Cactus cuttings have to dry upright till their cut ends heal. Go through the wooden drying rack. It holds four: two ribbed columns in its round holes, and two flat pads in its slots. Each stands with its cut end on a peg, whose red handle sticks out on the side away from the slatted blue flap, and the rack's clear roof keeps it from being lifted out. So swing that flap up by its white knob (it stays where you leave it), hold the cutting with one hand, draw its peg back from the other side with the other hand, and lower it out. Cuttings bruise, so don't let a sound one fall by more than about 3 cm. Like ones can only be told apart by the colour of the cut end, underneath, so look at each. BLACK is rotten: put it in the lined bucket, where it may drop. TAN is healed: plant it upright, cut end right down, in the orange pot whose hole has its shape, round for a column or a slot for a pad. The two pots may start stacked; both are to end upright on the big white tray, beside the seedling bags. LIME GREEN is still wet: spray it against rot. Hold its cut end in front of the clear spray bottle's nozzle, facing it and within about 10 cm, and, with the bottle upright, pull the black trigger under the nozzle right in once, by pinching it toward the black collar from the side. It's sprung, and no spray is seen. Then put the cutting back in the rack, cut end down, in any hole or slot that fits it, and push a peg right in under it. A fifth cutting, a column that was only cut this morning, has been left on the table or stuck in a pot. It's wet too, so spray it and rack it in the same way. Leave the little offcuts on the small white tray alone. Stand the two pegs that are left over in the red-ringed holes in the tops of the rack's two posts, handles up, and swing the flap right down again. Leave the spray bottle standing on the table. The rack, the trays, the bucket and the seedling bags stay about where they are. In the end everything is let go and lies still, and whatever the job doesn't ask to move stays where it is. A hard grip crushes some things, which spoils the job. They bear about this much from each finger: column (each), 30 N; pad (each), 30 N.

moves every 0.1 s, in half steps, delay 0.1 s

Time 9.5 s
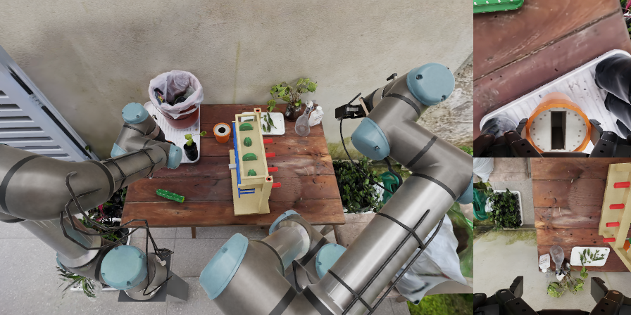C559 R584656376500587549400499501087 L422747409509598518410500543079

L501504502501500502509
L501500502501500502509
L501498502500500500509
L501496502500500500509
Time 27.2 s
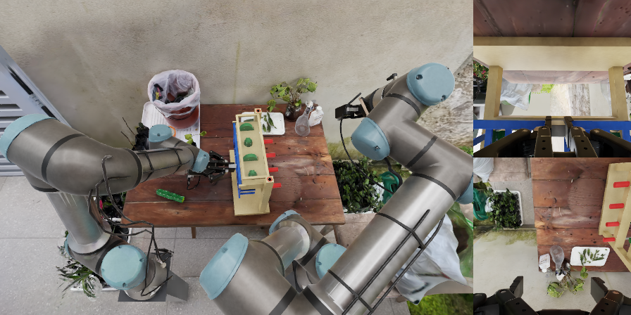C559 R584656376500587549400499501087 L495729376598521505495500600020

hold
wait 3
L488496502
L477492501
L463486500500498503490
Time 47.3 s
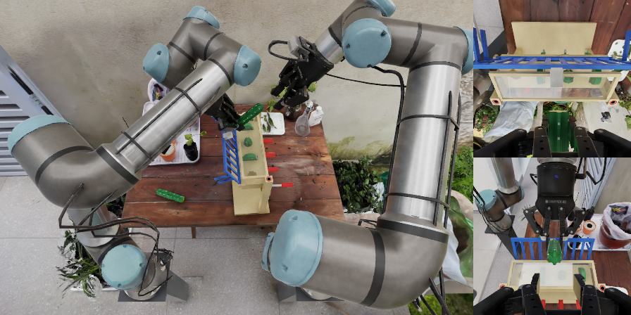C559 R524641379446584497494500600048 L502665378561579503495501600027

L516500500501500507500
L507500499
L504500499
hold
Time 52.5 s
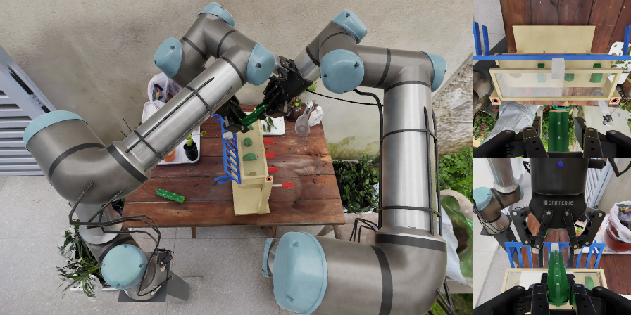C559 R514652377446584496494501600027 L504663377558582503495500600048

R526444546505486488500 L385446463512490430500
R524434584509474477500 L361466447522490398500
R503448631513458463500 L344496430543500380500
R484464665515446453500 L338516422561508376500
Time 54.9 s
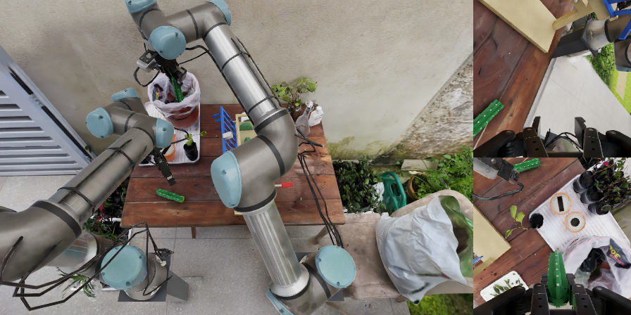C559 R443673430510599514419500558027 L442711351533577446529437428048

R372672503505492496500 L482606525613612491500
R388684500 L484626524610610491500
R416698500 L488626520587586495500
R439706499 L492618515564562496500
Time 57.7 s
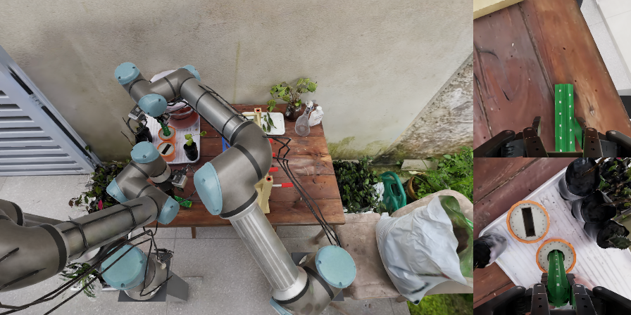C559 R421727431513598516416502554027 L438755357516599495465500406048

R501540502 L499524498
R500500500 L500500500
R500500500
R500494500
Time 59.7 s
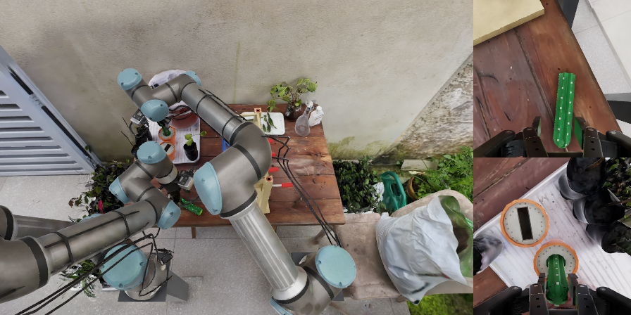C559 R421732431513598516416502554040 L447748352516598494459501409048

L571496441500516500500
L548498457500510500500
L528500474498506501500
L514500486
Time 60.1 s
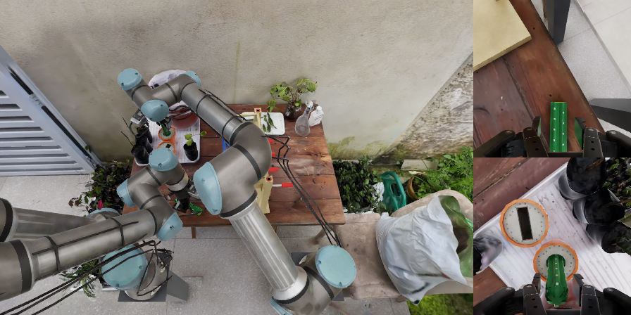C559 R421732431513598516416502554046 L456748345516598493452501412048

L506500492
L502500496
hold
hold
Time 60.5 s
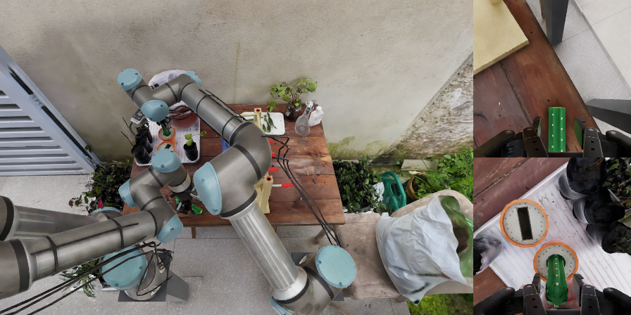C559 R421732431513598516416502554046 L457748343516598492452501412048

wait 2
R500480500 L500516500
R500460500 L500530500
R503416500 L500546500
R504376502 L499556498
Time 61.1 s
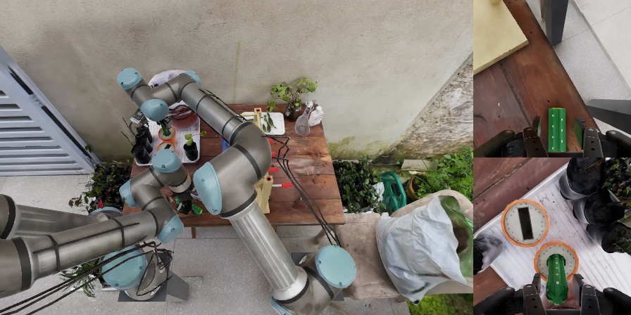C559 R421731431513598516416502554046 L458749343516598492452500412048

R517334501 L499560498
R529304504501502502500 L499562498
R567302509498512504500 L497548500
R601308515496522508500 L497534500
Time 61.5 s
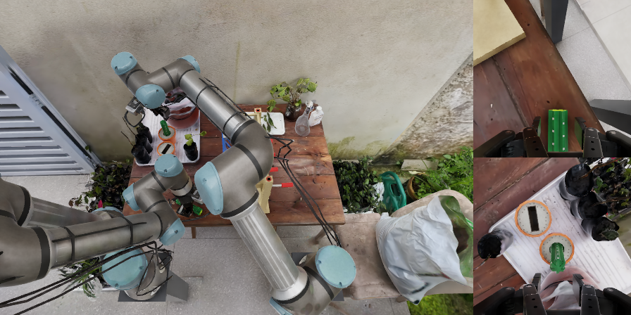C559 R422714431513598516416502554046 L458756343516598492452500412048

R644340523493534514500 L497520500500500500480
R676372530489546517500 L497510500500500500480
R699398535487552522500 L497506500500500500480
R714420537484558521500
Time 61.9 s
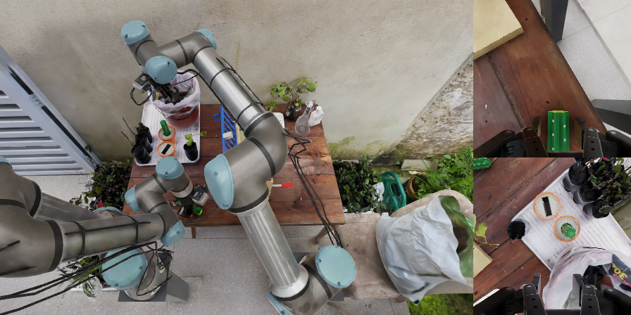C559 R441692434509599511425500567046 L458759343516598492452500413041

R718430539485560523500 L497502500500500500487
R721434539485560523500
R724436540485560523500
R724436540484562524500
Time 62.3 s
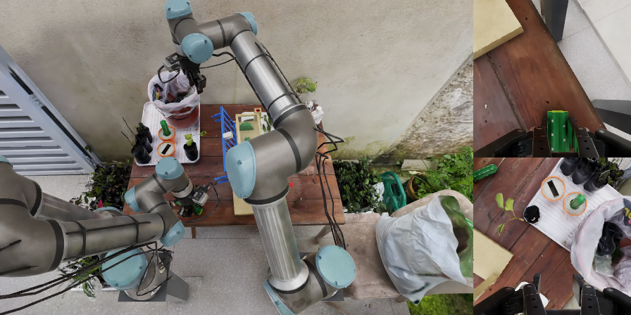C559 R464685439503600504442498581046 L458759343516598492452501413029

R690446534485552520500 L499496498
R658454527489544517500 L499490498
R606470518492530512500 L499490498
R566480510495518507500 L500490500
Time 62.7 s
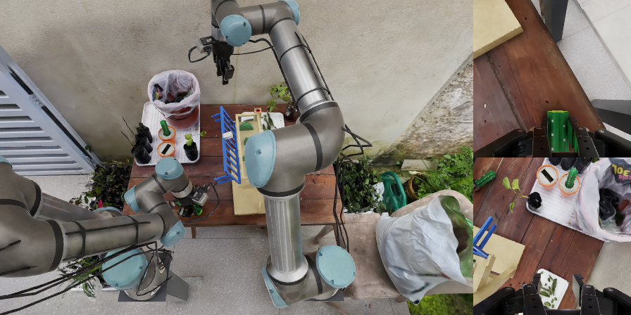C559 R487678443494600498461499592046 L457759343516598491452500413029

R535488505498510504500 L503492503
R517494501 L503494503
R508496501 L501496502
R503498500
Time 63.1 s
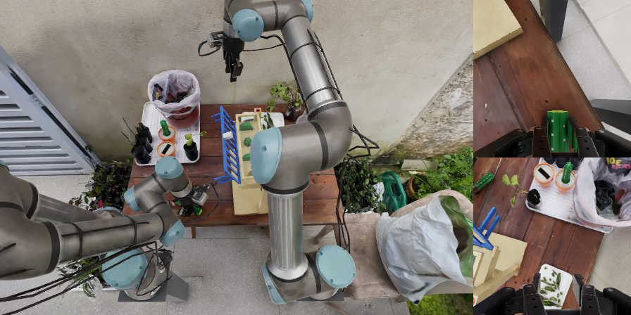C559 R493676444492600497467500594046 L457758343516598491452500413029

hold
hold
hold
hold
R529502497501508504534 L500480500
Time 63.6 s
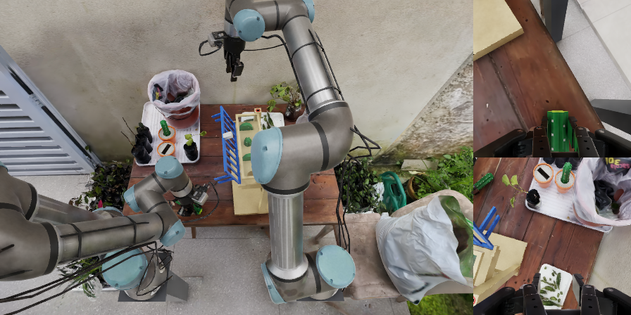C559 R494676444492600497467500594046 L457757343516598492452500413029

R559504492502518509534 L500458500
R615508487503534516534 L495406507501492502500
R659510481506548523534 L490360513501484502500
R692514477508558528527 L488320523501472502500
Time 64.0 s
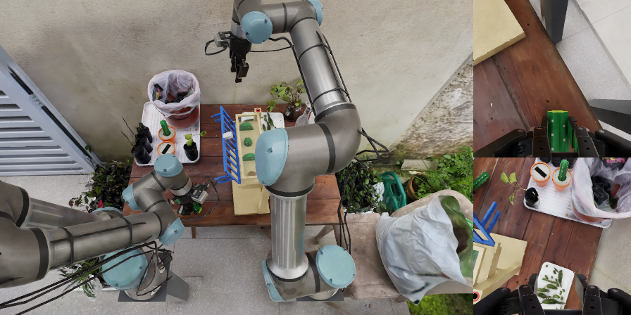C559 R500677444488599499474498596060 L457753343516598492452500412029

R712516473509566532512 L484292531500462503500
R722518473509568532500 L490276537500454503500
R727518472508570535500 L495268544500450506500
R728518473508570535500 L506266547500446506500
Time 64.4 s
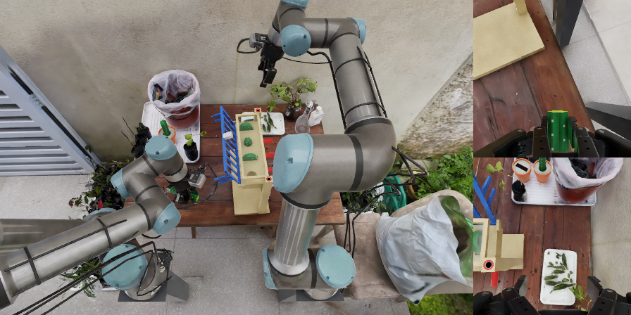C559 R525678441477597507500493600080 L457730347515599494465500406029

R730516472508570535500 L515266552500446506500
R728520473510570534500 L528268558501444504500
R728524473510568534500 L539270562501442504500
R709556479509560529500 L559282571501440504500
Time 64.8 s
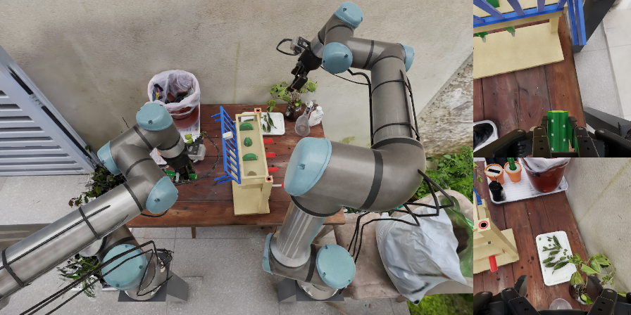C559 R553680438466592519530492595080 L459701354514599498487500401029

R690588484508552525500 L578292578501440504500
R650626492504536517500 L606314589500438503500
R615656500502524512500 L629334598501436502500
R579648504501514507500 L654370609501436502500
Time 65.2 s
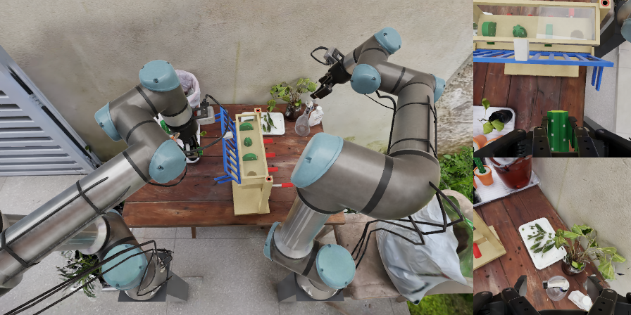C559 R576689436462588530551493586080 L468676363513599502512500401029

R554634505500508503500 L672400614503436500500
R532594504 L688434619503438500500
R517560501 L698462621503440500500
R508534501 L705484620502442499500
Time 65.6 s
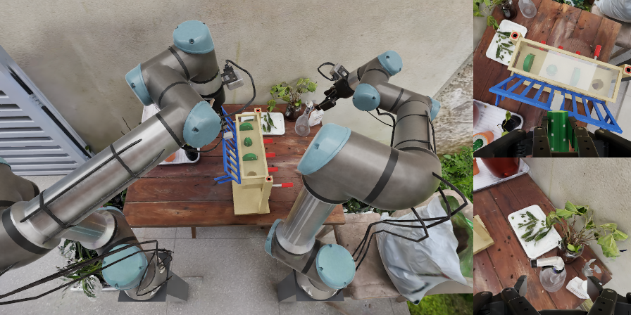C559 R584705437462587532555494583080 L487662377511599506538501408029

R504518499 L708502621503444497500
R503512500 L711518618502446496500
R503508500 L711530615502446496500
R501506502 L709548609502450496500
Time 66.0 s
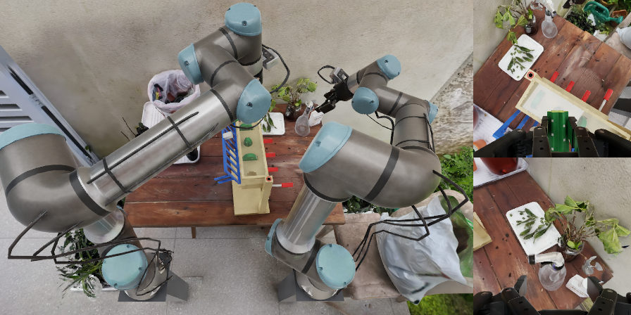C559 R584707437462587532556494583080 L512661391510599509559502419029

L708564605502454496500
L692598595503460497500
L677626587503466497500
L648662574503474497500
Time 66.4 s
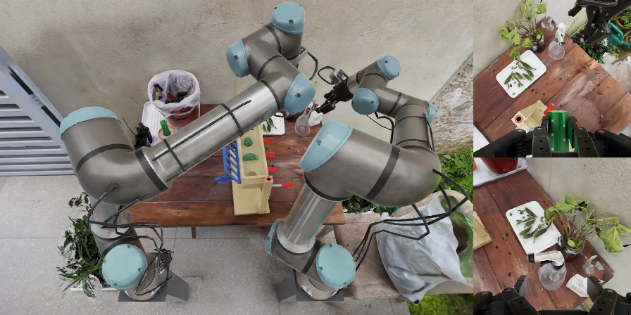C559 R584708437462587532556494583080 L537668404510599512574501432029

L625686565502480499500
L597708554500486497500
L577722545500490497500
L554698533500492500500
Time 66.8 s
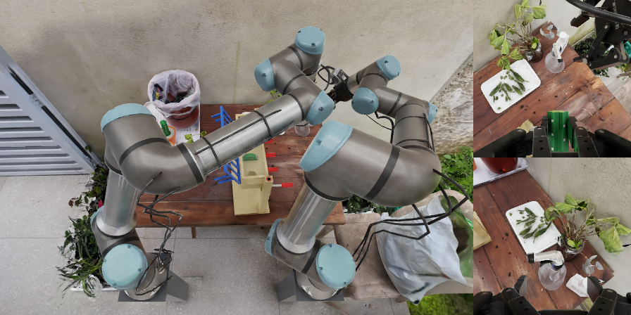C559 R584708437462587532556494583080 L553689412510599514580501439029

L538670523
L522618513
L512574508
L505542503
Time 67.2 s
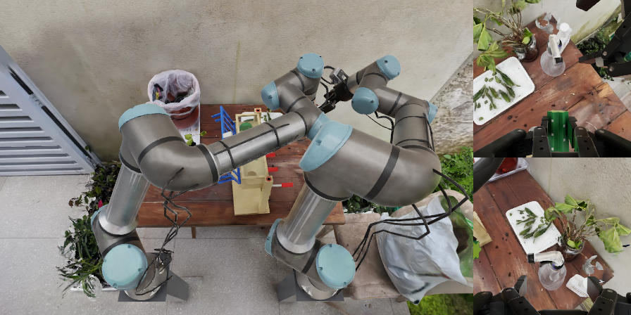C559 R584708437462587532556494583080 L558709415510598515581501442029

L501522502
L500514500
L500508500
L500506500
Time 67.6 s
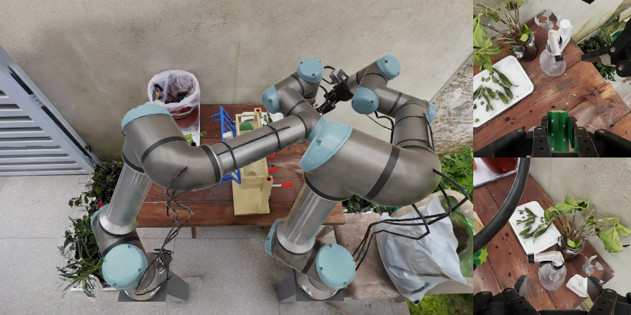C559 R584708437462587532556494583080 L559713416509598515581501442029

hold
hold
hold
hold
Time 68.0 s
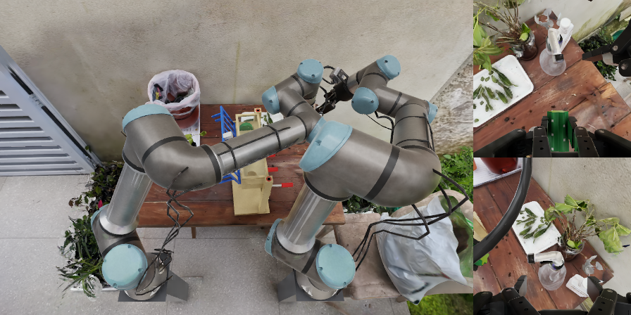C559 R584708437462587532556494583080 L559713416509599515581501442029

hold
R494514508501486502500 L509498495500486500500
R486528517501472502500 L521498490499472498500
R475550526501462502500 L528498487499462498500
R466568534498454501500 L534498485499458498500
R460578533498464501500 L527498488500466500500
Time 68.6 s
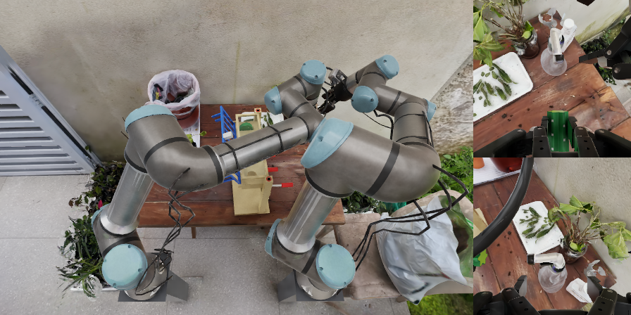C559 R583711439459587529548494587080 L561713415508599515586501449029

R456582532498474501500 L518498490500476500500
R467564523500486500500 L510498494500486500500
R477544516500494500500 L506498498502494499500
R486526509500496500460
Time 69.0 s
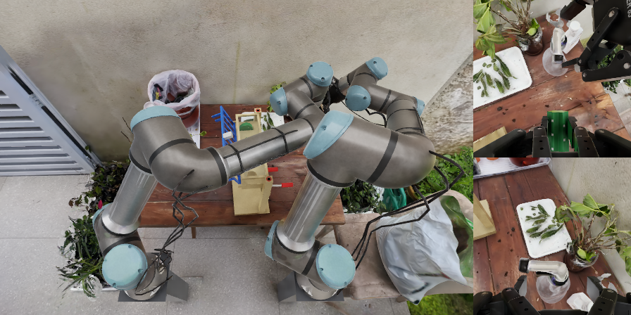C559 R578719442456587523537494593080 L563713413506599516592501460029

R493516504500498500460
R496510501500500500460
R497506500
R499506498500500500460
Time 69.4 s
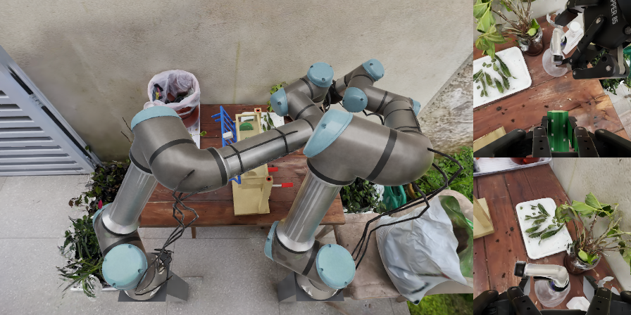C559 R577721443456587523536494593065 L564714413506598516592501461029

R500502500498500501467
R500502500498500501481
R500500500500500500485
R500498500500500500488
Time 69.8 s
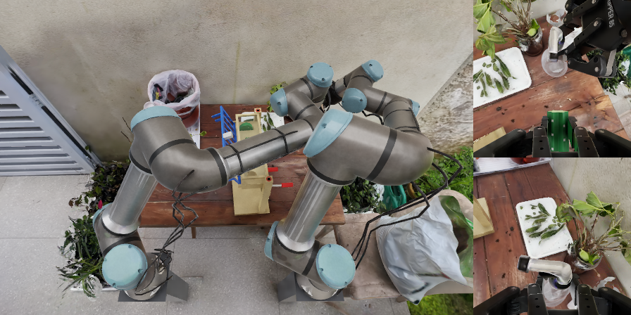C559 R577722443455587523536494593036 L564713413507598516592500460029

R501498502500500500489
R501498502500500500489
hold
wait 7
R500500500500500500540
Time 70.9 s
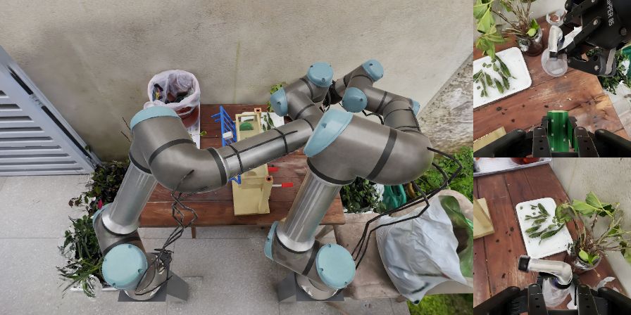C559 R577722443455587523536494593036 L564713413507598516592500460029

R500500500500500500540
R500500500500500500540 L494470500493502495500
R500500500500500500540 L489440496487504490500
R510482494500500500537 L475388492473510481500
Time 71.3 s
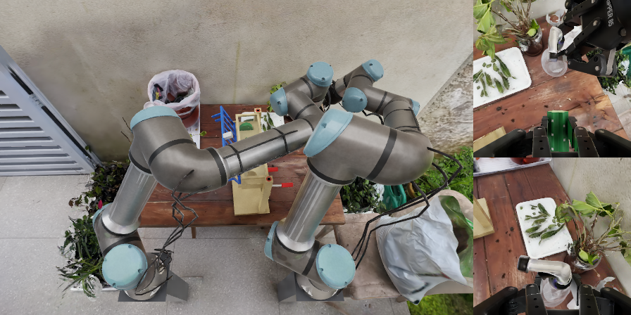C559 R577722443455587523536494593056 L563712413507599515592499460029

R519464489500500500522 L464342486464514473500
R533434475500500500508 L445314478457518468500
R545410460 L430298473455522465500
R542420431500500503460 L404302463455526465500
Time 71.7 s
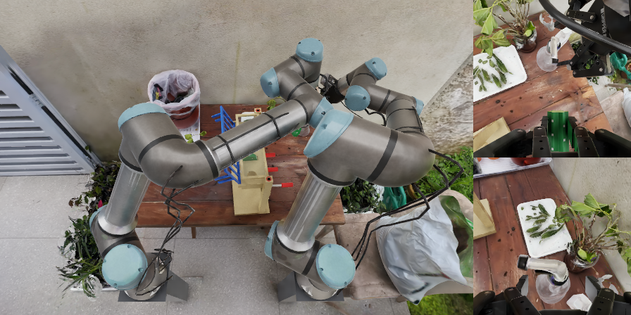C559 R579718442455587523536494593077 L560697412517599501589485457029

R535436408498500504460 L383310454455528468500
R523460387500500506460 L356336440454528470500
R512480375499500508460 L334358430454528476500
R507492369499500508460 L320386416448524478500
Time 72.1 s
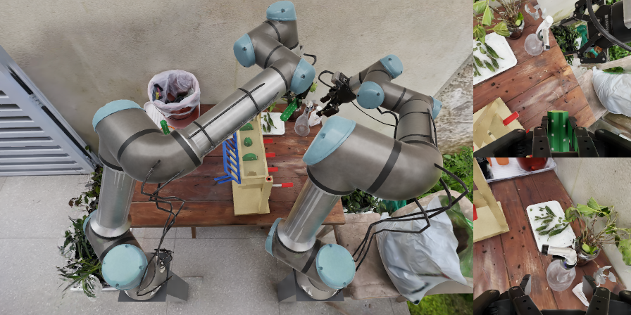C559 R584710432454586522536495593063 L546675407529594480581465452029

R503498367498500510460 L312406407442518481500
R502502365498500510460 L308430395435508481500
R501502364498500510463 L306448386428500482500
R497506362498498510466 L308466379419486482500
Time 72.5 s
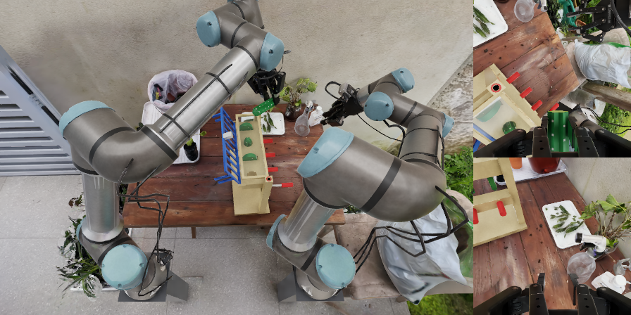C559 R585709416451584522536497593029 L524663396533584456573448456029

R492510360498498510476 L310480372412474480500
R482518361499492508491 L314498371405456477500
R474524360499488508500 L317514372401442476500
R458536363499480508500 L326538380399424475500
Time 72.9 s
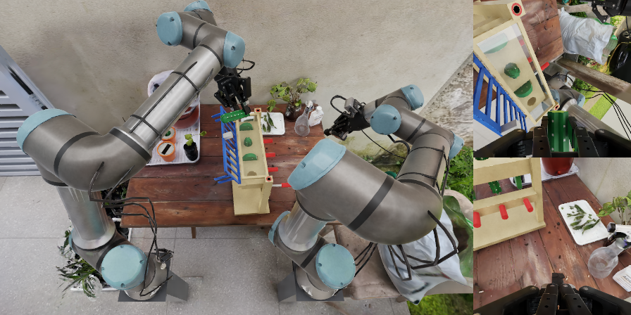C559 R584710400448583521535499594001 L501660381544560433571431485029

R447544365499474508500 L334558389396408475500
R435552369499468508500 L352588402395394478500
R425558373499464508500 L366612412398386481500
R419562375501462510500 L395646421406384485500
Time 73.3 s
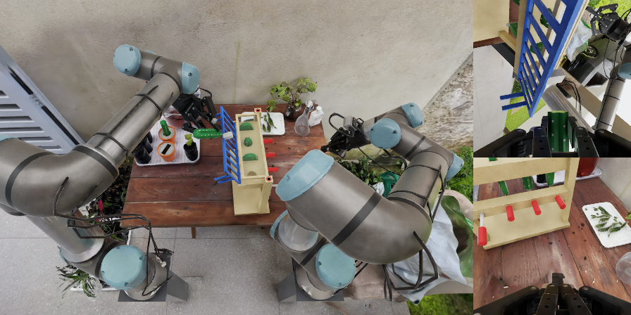C559 R579715384443581515526500597001 L480666367572525436559430540029

R417566376501460510500 L418674428416386487500
R416566378502458509500 L453698435428398492500
R416568378502458509500 L480712441438412497500
R427558394501464507500 L503722451441428508500
